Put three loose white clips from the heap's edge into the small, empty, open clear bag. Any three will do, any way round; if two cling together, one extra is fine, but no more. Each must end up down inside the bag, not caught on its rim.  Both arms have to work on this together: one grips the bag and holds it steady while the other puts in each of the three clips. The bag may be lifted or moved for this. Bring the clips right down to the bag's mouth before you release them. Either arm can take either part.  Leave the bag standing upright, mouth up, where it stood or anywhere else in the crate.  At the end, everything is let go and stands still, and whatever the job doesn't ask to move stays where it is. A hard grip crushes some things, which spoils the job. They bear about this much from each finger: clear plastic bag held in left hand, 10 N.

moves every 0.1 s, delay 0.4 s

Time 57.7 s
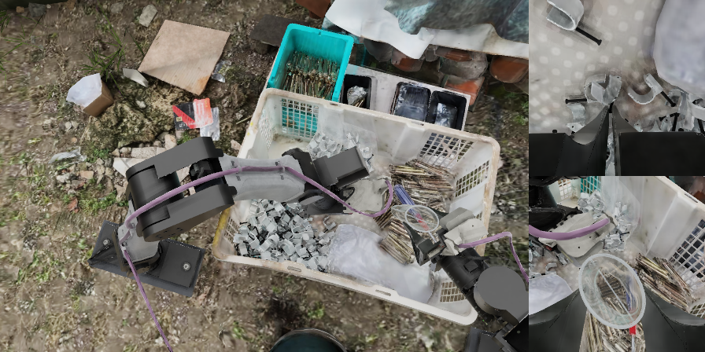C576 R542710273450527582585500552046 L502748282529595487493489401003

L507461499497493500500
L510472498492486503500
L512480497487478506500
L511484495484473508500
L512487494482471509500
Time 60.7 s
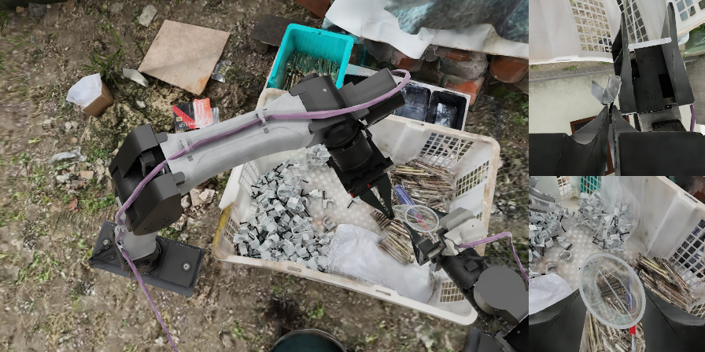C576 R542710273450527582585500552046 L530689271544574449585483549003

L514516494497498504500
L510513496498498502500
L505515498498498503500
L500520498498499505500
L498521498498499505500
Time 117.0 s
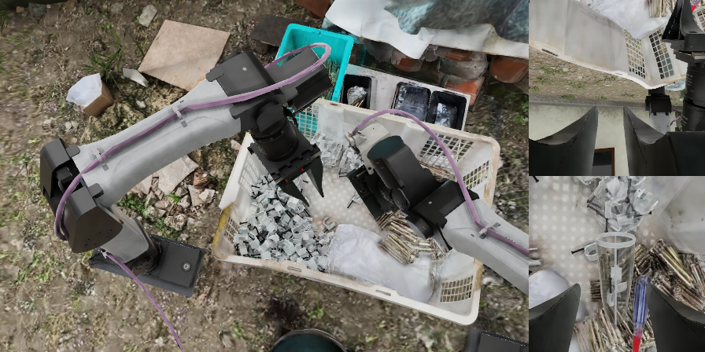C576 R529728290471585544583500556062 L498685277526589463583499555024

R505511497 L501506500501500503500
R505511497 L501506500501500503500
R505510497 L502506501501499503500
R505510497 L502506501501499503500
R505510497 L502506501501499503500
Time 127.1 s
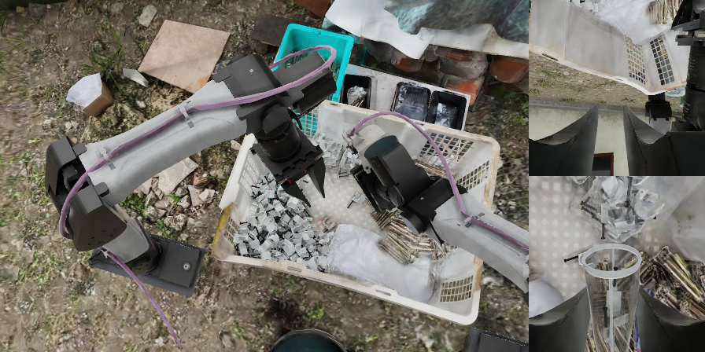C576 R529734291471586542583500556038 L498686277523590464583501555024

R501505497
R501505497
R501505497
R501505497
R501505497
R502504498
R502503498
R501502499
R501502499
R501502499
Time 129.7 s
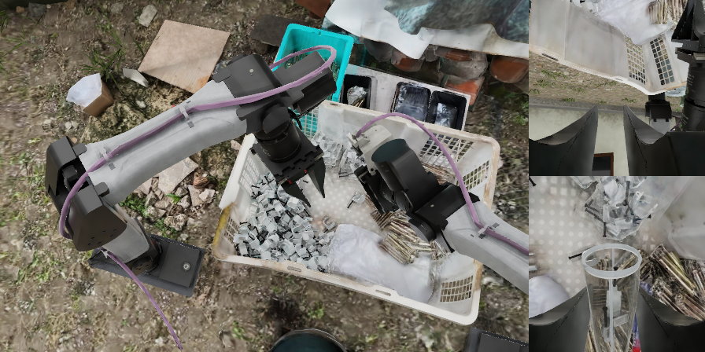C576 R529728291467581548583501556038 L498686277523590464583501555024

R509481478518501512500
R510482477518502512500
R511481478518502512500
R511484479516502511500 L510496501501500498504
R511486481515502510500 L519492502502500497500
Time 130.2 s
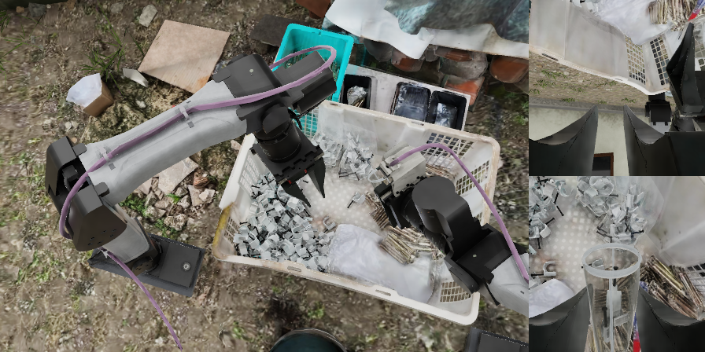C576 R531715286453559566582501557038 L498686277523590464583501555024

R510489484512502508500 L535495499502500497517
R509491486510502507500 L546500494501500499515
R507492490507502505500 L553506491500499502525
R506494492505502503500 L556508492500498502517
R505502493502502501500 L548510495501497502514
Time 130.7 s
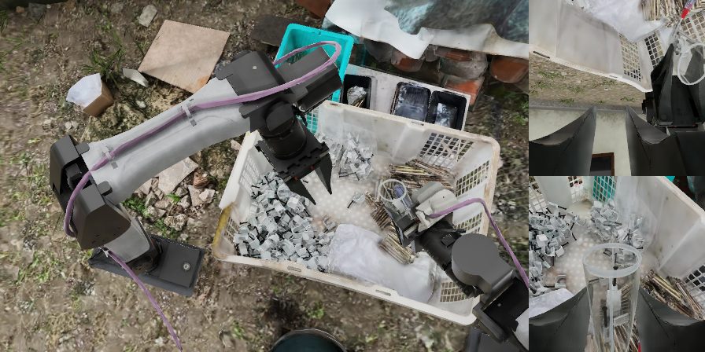C576 R533708279445532578582501557038 L502685278525590465584498555030

R504508494500501499500 L539511496501497502505
R504509495 L527511497500497502500
R504508495 L520511498500497502500
R503504495 L513510498500498502500
R503503495 L509507499
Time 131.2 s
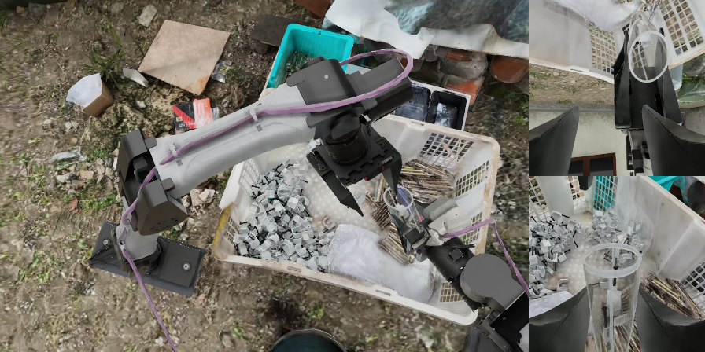C576 R534707277445524580583501556038 L524687275526590466585496553061

R503502496 L502510497500499504500
R503502496 L497513496499499505500
R503502496 L497512496499499505500
R503502496 L497511497499499504500
R503502496 L497511497499499504500
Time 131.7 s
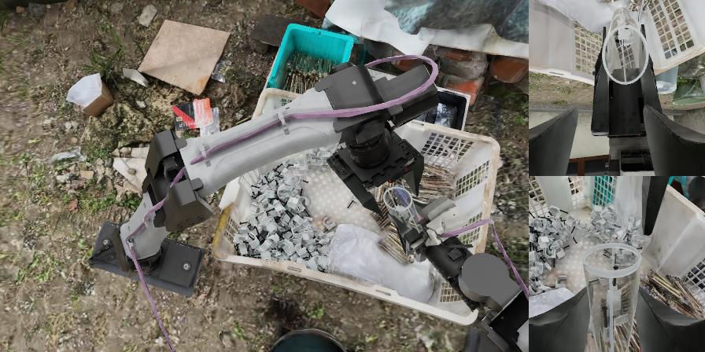C576 R535709277445526580583500556038 L531690275526590466584497555062

R503502496 L497511497499500504500
R503501496 L496511496499500504500
R502500498 L497511497500500504500
R501498499 L496511497500500504500
R500497499 L497511497499500504500
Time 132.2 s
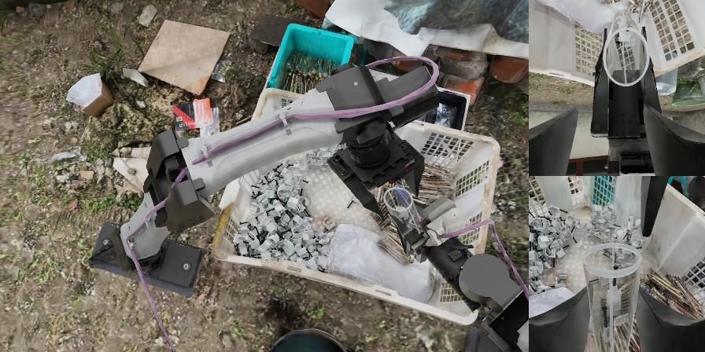C576 R535709276446526580583500556038 L531690275525591466583498555062

R500497499 L497510496499500504500
R500497500 L497510496499500504500
R500497500 L497509497499500503500
R500497500 L497509496500500503500
R500497500 L497509496499500503500
R500497500 L496509496499500504500
R500497500 L497509496499500504500
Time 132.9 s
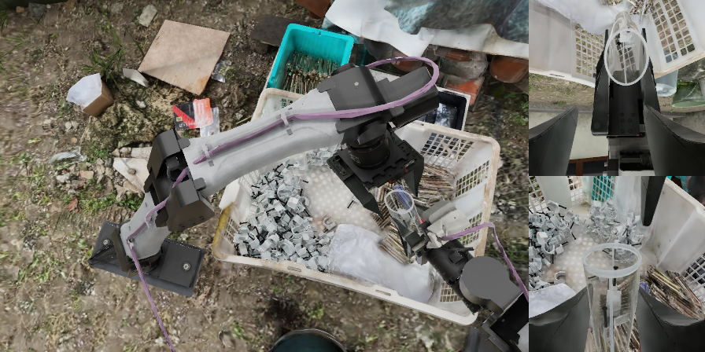C576 R535710276446526580583500556038 L531691275524591466583498555062

R500497500 L497509497499500503500
R500497500 L498509497
R500497500 L498509497500500503500
R500498500 L497509496499500503500
R500497500 L497509496499500503500
R500498499 L502510500502499501500
R500498499 L507511504504498500500
R500498500 L508518505503498501500
R500497500 L507524504502498503500
R500497500 L505529502500498505500
R500497500 L503531500499498506500
R500497500 L501529498498499506500
R500497500 L499528497497499507500
L498526496497499507500
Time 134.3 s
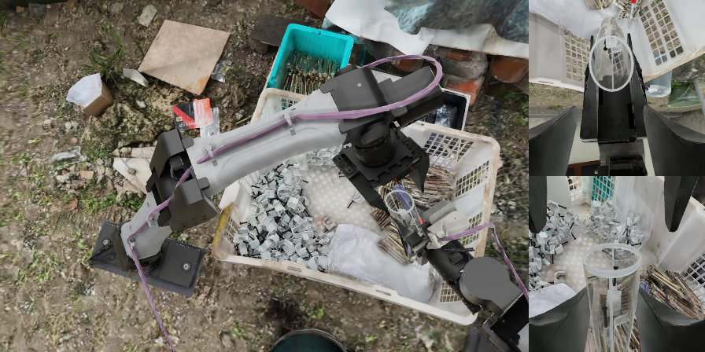C576 R536710276446526580583500556038 L534693277527591469583495556062

L498524496497500506500
L498516496498500504500
L498511496499500503500
L498509496
L498508496
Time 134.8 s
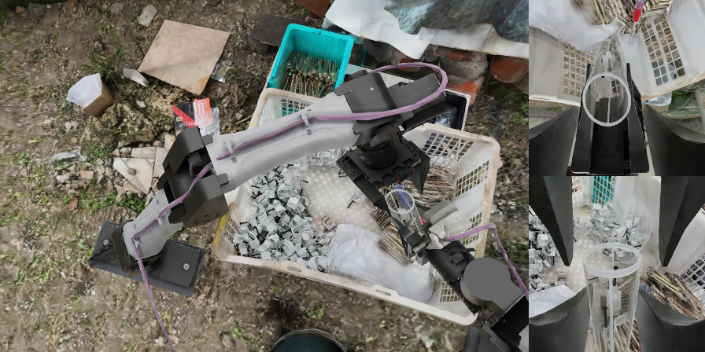C576 R535709276446525580583500556038 L535701277523592468582500557062

L498508496
L498508496
L498508496
L498508496
L498508496
L498508498
L499506499
L499505500
L499504500
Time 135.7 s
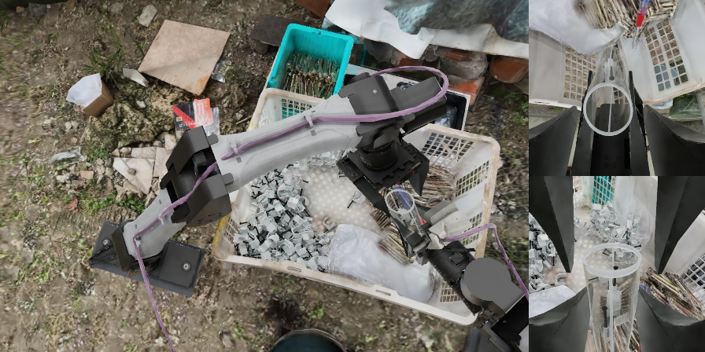C576 R535709276446525580583500556038 L535703277521592467582502557062

L499504500
L499504500
L499504500
L499504500
L500503500
L500503500
L500503500
L500503500
L500503500
L500503500
L500503500
L500502500
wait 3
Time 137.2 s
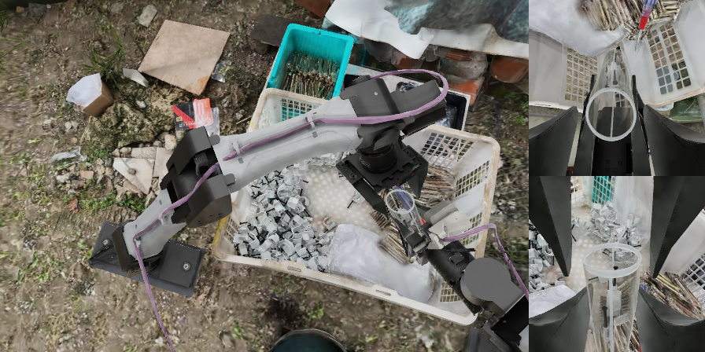C576 R535709276446525580583500556038 L535704276520592467582503557062

hold
L499500500500500500495
L499500500500500500495
L499500500500500500494
L500499501500500500494
L500499501500500500494
L500499501500500500494
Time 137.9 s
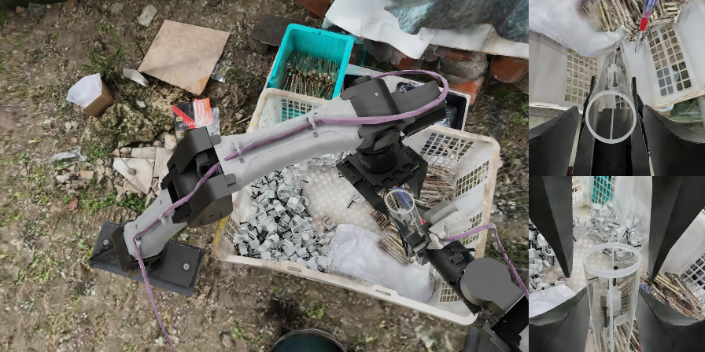C576 R536709276446525580583500556038 L534704276520592466582503557059

L500499501500500500494
L500499501500500500494
L500498501500500499494
L501498501
hold
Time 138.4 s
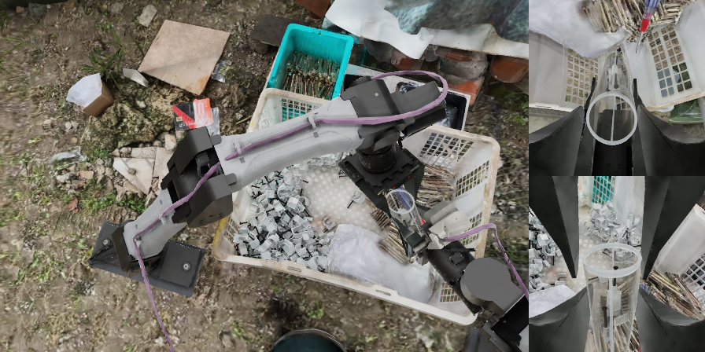C576 R536709276446525580583500556038 L534705276519592466582504557049

hold
hold
L500498500
L500498500500500500495
L500498500500500500495
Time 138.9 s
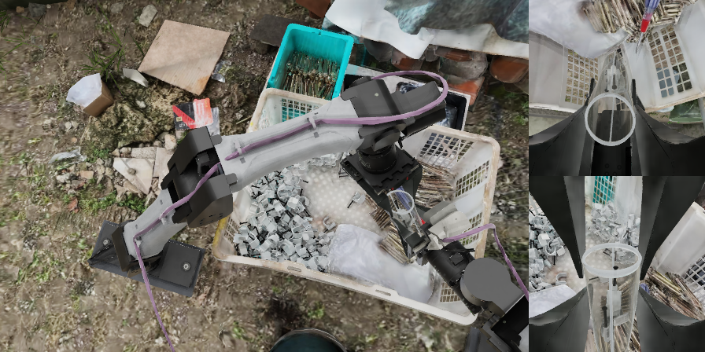C576 R535709275446525580583500556038 L534705276519592466582503557043

hold
L500498500500500499507
hold
hold
hold
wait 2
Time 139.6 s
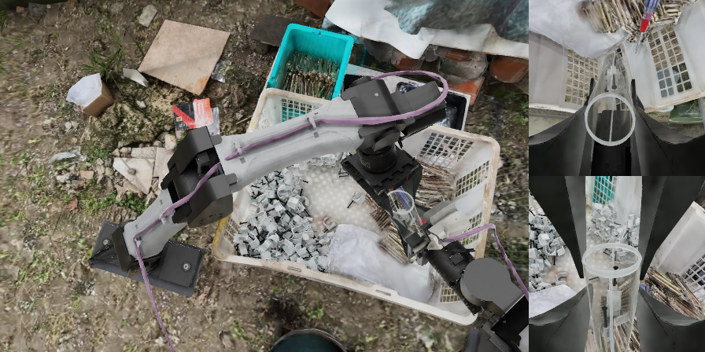C576 R535709275446525580583500556038 L534705276519592466582503557042

hold
L500498500
L500498501
L500497501
L500498500
L500498500
L499498500
L499498500
L499497501
L499497501
L500497500
L499497500
L499497501
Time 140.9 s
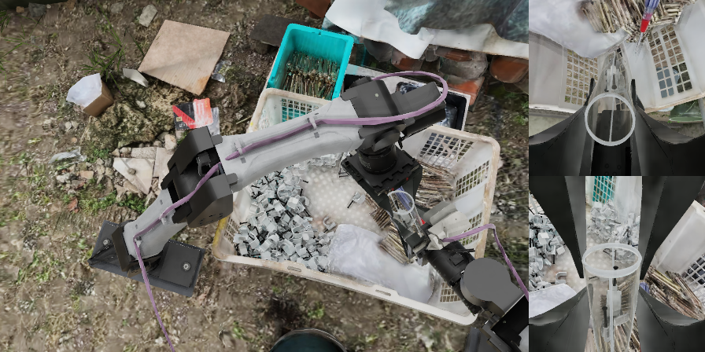C576 R535709275446526580583500556038 L535705276520592466582503557042

L499497501
L499497500
L500497500
L499497500
L499497501
L499497501
L499497500
L499497500
L499497501
L499497501
L499497501
L499497500
R499499501500500500508 L500497500
R499499501500500500508 L499497500
R499499501500500500519 L500497500
R499499500500500500515 L499497500
R499499500500500500523 L500497501
R499499500500500500516 L499497501
R498499500500499500508 L502492504502501499500
R498499500 L504487507504501497500
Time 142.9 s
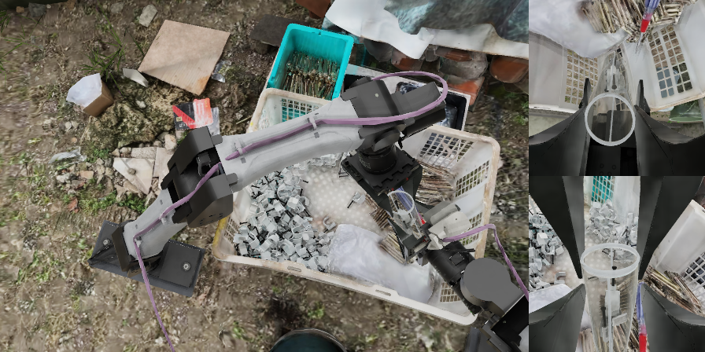C576 R536709275446526580583500556055 L535705276520592466582503557042

R498499500 L501487514508503498500
R497499499 L497489519511505500500
R497499499 L490492526515508502500
R497499499 L487497533519509504500
R497499500 L478500536522511506500
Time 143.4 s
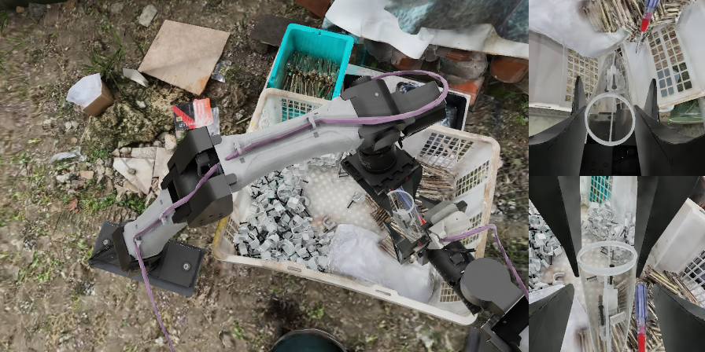C576 R536709276447526581584499555074 L534704276519592466582504557042

R498499500 L471499535524513507500
R498499500 L473499528521520504500
R497499499 L474498522518526501500
R497499499 L476495516516531498500
R497500499 L478494513515533496500
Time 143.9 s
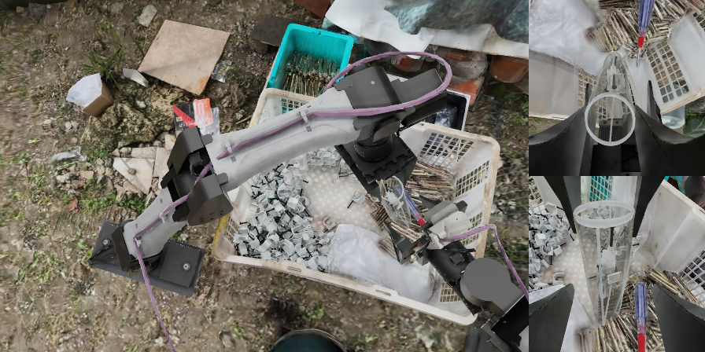C576 R536709276447526581584499555074 L529701283512598482587498549042

R497499500 L477494510515534495500
R498500500 L477495509515534496500
R498500499 L476496507514534497500
R497500499 L478497506514534497500
R497500499 L478498505514535497500
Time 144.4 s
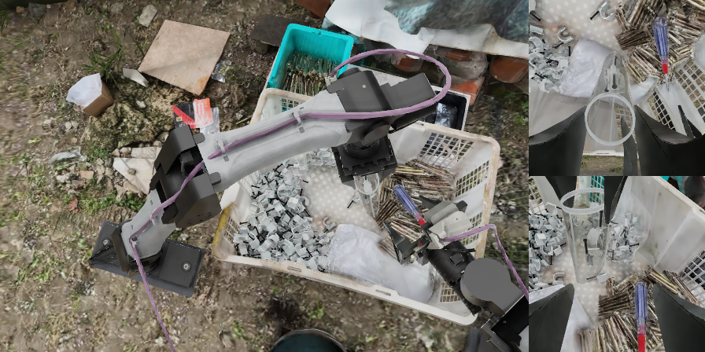C576 R536709276447526581584499555074 L520706288507600496598494518042

R498500500 L479498506514535497500
R498500500 L481498505514535498500
R497500499 L484499504514535498500
R497500499 L485503503512529498500
R497500499 L485507503510523499500
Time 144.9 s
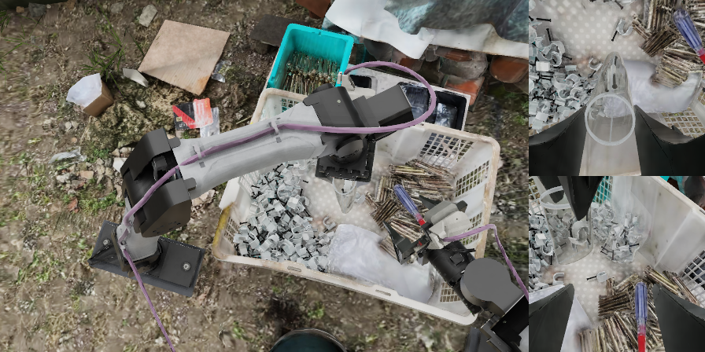C576 R536709276447525581584499555074 L512710289512599505597489477042

R498500499 L487518503507515501500
R498500500 L490528502504509503500
R498500500 L494524502503505503500
R497500499 L496520502502503503500
R497500499 L498516503502503502500
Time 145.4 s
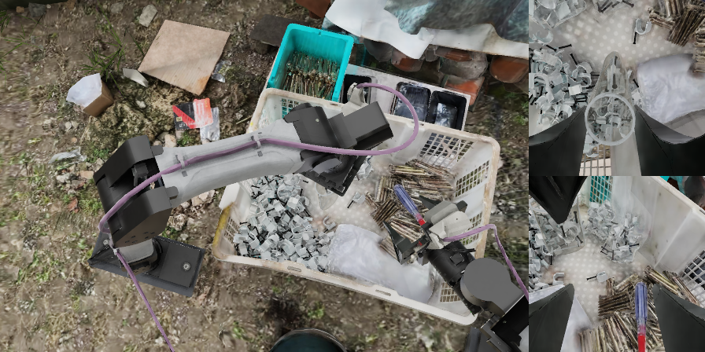C576 R536709276447525581584499555074 L505716290517598510583491445042

R497500499 L497514502502502503500
R498500500 L498509502502502503500
R498500500 L499507503502502502500
R497500499 L500506503502502502500
R497500499 L499505502502502502500
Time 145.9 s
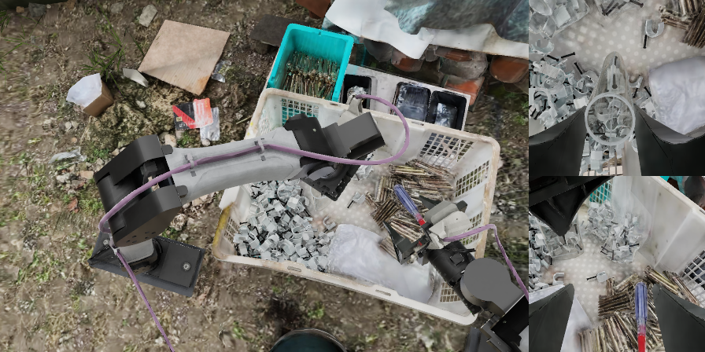C576 R536709276447525581584499555074 L503723289517598511580492441042

R498500499 L499505502
R498500499 L499505502
R497500499 L499505502
R498500499 L499505502
R498500500 L499504502
R498500499 L500503501
R497500499
R497500499
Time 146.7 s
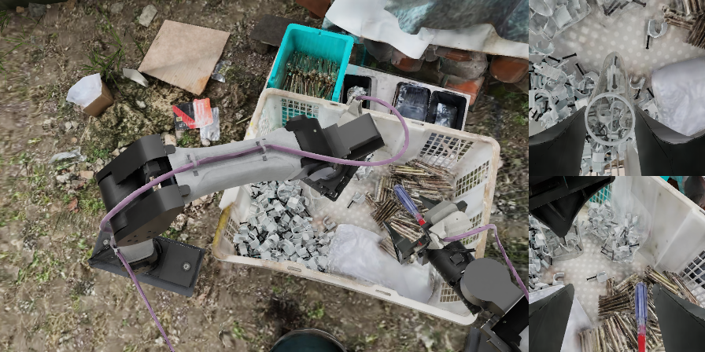C576 R536709276447525581584499555074 L503724290516598511580493440042

R498500500
R498500499
R497500499 L502504501
R497500499 L502507502501500499500
R498500500 L502511503502499499500
R498500499 L500513503502499499500
R497500499 L499513503
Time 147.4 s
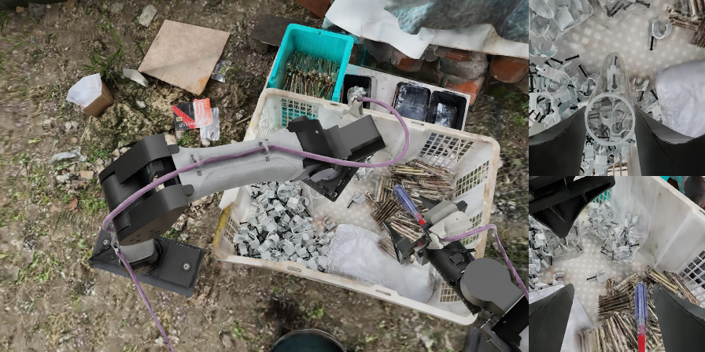C576 R536709276447525581584499555074 L503725290515598512579495439042

R497500499 L499512502501499500500
R498500500 L499510503502499499500
R498500500 L499509503
R498500499 L498507502
R497500499 L499506502
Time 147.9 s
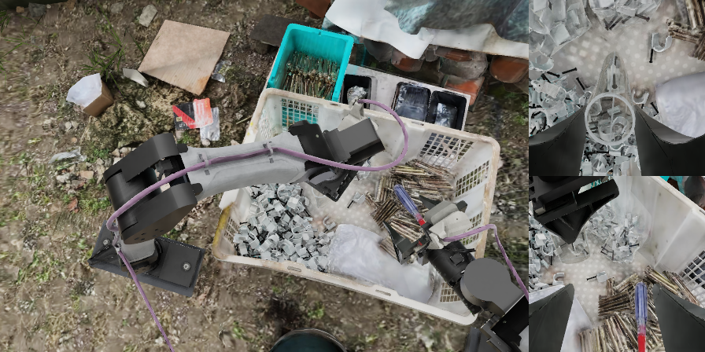C576 R536709276447525581584499555074 L504730291518597515579494439042

R497500499 L498504501
R497500499 L498503501
R498500499 L498503501
R498500499 L498503500
R498500499 L498503500
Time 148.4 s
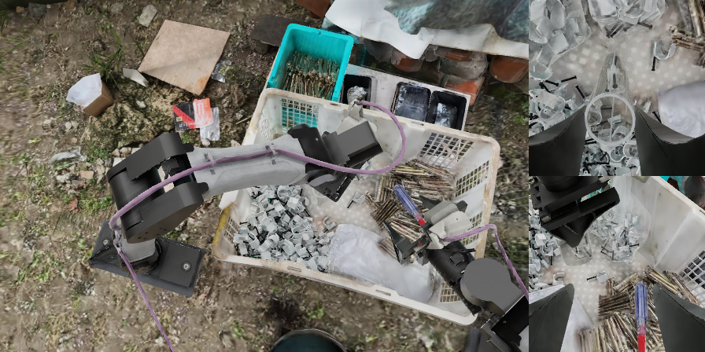C576 R536709276447525581584499555074 L505733292519597516579495439042

R498500499 L498503500
R498500499 L498503500
R498500499 L498503500
R498500500 L498503500
R498500500 L498502500
R498500500 L497502500
R498500500 L497502500
L498502500
L498502500500499500514
R498500500 L498502500
R498500500 L498500500500499501496
L501496501500499499494
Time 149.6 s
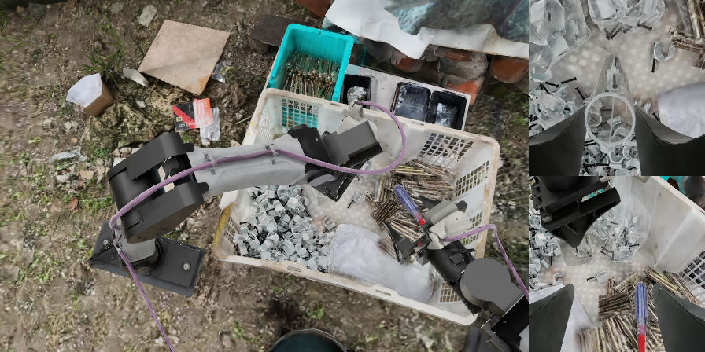C576 R536709276447525581584499555074 L505733292520597517579495439042

L502495501
L502495501500499499508
L502494501500500499515
L502494502500500499513
L502494501500499499506
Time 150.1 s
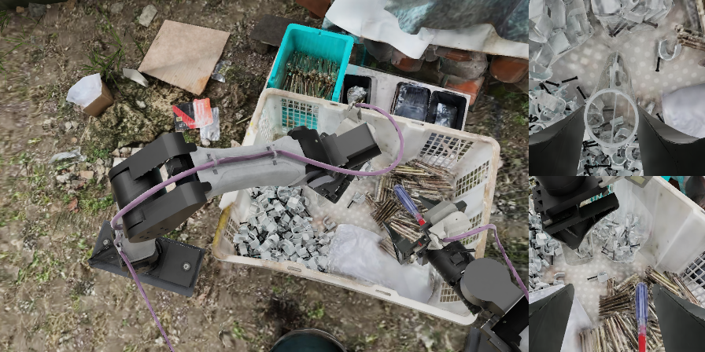C576 R536709276446525581583499556074 L504734292518597516579495439047

L502494501
L502494502
L502494502
L502494501
L502494501
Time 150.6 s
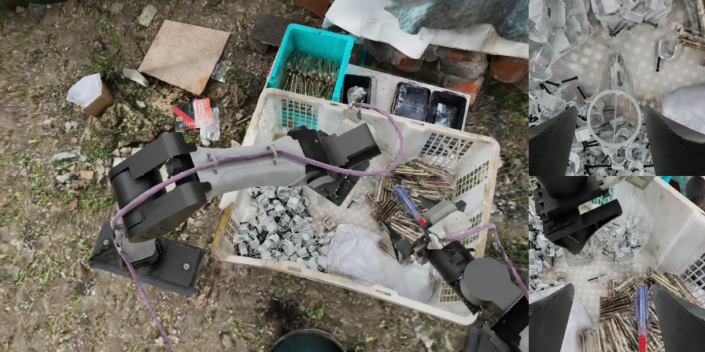C576 R535709276446525580583499556074 L504734292518597516579495439063

L502494502
L502494502
L502494501
L502494501
L502494501
L502494501
L502494502
L502493502500500499514
L502493501500500499513
L511478505502499494515
L520462508504499490508
L519454508504499490505
L519446508504500490500
L516442507504500490500
L514442505504500491500
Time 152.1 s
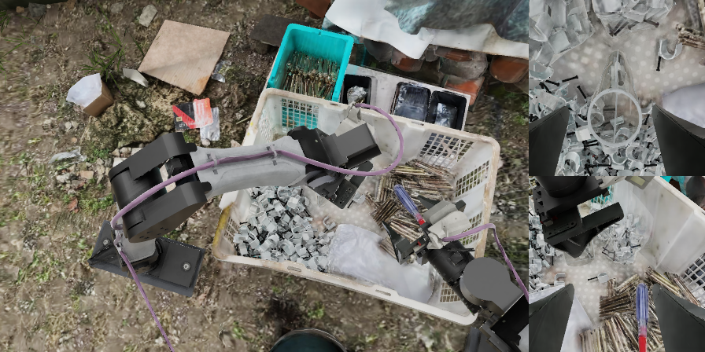C576 R535709276446525580583499556074 L503734292518597516579496439081

L507439499503499491500
L503436494503499491500
L499435488503499490500
L499436485504499490500
L498443486503499491500
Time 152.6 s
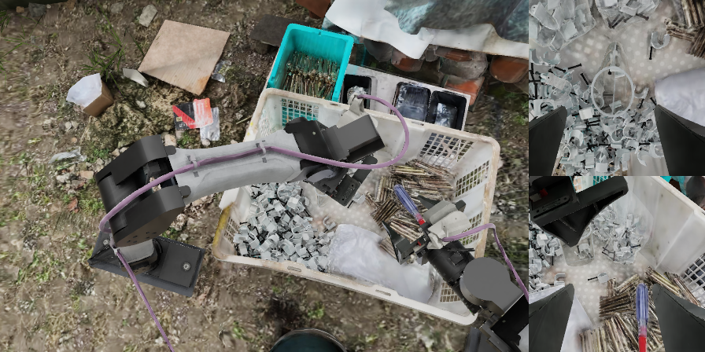C576 R535709276446525580583499556074 L504723292518597517579495439083

L499450489503499491500
L502459494503498491500
L504465497503498492500
L501483498501498496500
L498498498499498501500
